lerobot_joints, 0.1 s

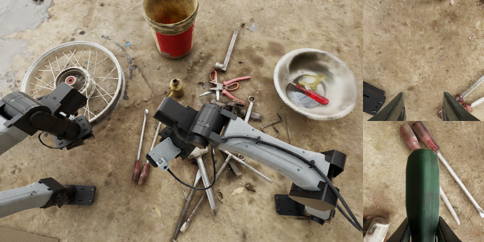R joints 66 129 128 -67 -19 -71, 165 55 167, -15 45 -88, 66 71 25, 23. L joints -28 79 68 -80 0 -63, 191 337 142, -2 0 -100, 57 -82 -2, 35. Camera 72 -3 722, 32 3 -95, 4 -100 -2
{"right_j1.pos": 65.7, "right_j2.pos": 129.1, "right_j3.pos": 128.3, "right_j4.pos": -67.4, "right_j5.pos": -18.9, "right_j6.pos": -70.9, "right_grip.pos": 23, "left_j1.pos": -28.2, "left_j2.pos": 79.2, "left_j3.pos": 67.8, "left_j4.pos": -79.9, "left_j5.pos": 0.4, "left_j6.pos": -63.1, "left_grip.pos": 36}

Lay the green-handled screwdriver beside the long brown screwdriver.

{"right_j1.pos": 69.7, "right_j2.pos": 138.5, "right_j3.pos": 127.0, "right_j4.pos": -64.8, "right_j5.pos": -28.2, "right_j6.pos": -97.9, "right_grip.pos": 0, "left_j1.pos": -28.3, "left_j2.pos": 79.5, "left_j3.pos": 68.2, "left_j4.pos": -79.8, "left_j5.pos": 0.1, "left_j6.pos": -63.1, "left_grip.pos": 36}
